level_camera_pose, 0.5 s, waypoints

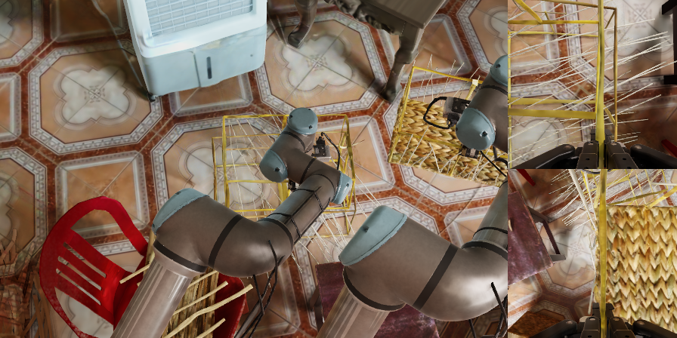R 499 1294 751, 0 100 1, 28 -1 96, 7. L 111 1627 829, -4 100 -7, 7 -7 -100, 7. Camera 1936, 0 88 48, 100 0 0
R625823438500600501528499596007 L528907457496600493507493400007

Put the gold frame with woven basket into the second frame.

R625823438500600501528499596000 L528929454495600502507503400000
